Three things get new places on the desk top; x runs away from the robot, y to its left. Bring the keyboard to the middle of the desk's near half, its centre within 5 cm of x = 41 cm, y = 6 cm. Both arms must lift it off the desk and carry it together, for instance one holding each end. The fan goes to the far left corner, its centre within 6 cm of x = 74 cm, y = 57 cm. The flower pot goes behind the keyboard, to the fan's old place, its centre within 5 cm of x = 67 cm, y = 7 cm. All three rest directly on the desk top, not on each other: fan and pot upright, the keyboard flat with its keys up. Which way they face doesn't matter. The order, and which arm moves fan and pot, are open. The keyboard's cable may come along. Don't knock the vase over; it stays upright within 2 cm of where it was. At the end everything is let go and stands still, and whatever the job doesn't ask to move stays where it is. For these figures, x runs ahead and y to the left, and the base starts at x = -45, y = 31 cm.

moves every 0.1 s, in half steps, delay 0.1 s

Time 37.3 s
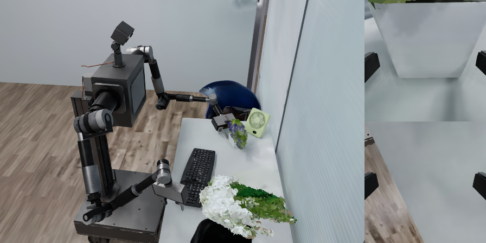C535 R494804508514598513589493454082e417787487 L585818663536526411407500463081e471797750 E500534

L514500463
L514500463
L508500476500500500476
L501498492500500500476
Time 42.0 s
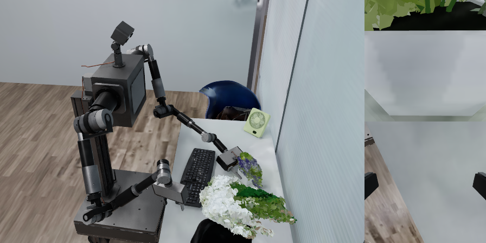C535 R494804508514598513589493454082e417787487 L591818576557526422420499440082e480785692 E500534

hold
L486496523
L469494544
L459490556
L457486560e453544559
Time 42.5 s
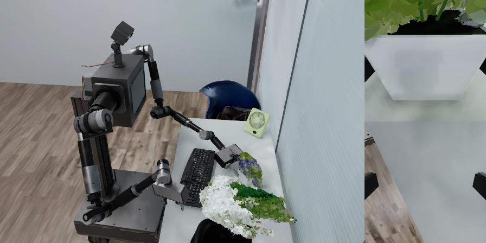C535 R494804508514598513589493454082e417787487 L587816580557526422419499441082e474789695 E500534

L458464562e458540564
L454446562
L462444553
L468452542
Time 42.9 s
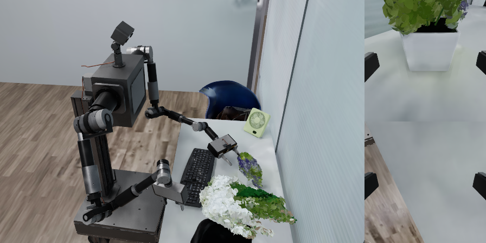C535 R494804508514598513589493454082e417787487 L578807594557526422420499440082e465797706 E500534

L483474521e497508531
L497494507e510502525
hold
hold
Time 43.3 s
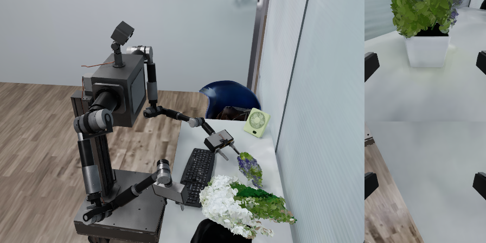C535 R494804508514598513589493454082e417787487 L574804598557527422420499440082e462799711 E500534

hold
hold
hold
hold
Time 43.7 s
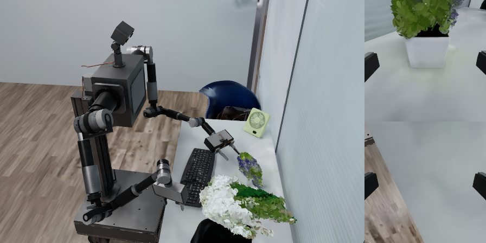C535 R494804508514598513589493454082e417787487 L575804598557527422420499440082e462799711 E500534

hold
hold
hold
hold
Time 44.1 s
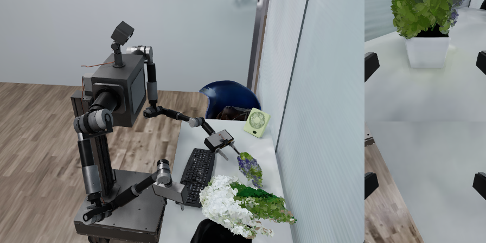C535 R494804508514598513589493454082e417787487 L575804598557527422420499440082e462799711 E500534

hold
hold
hold
hold
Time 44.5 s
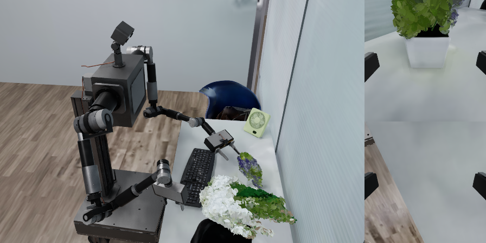C535 R494804508514598513589493454082e417787487 L575804598557527423420499440082e462799711 E500534

hold
hold
hold
hold
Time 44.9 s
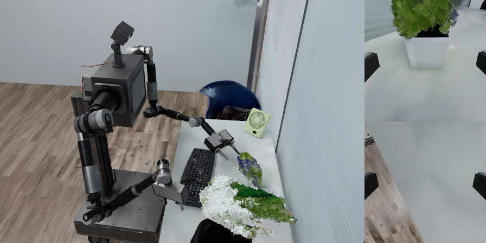C535 R494804508514598513589493454082e417787487 L575804598557527423420499440082e462799711 E500534

done
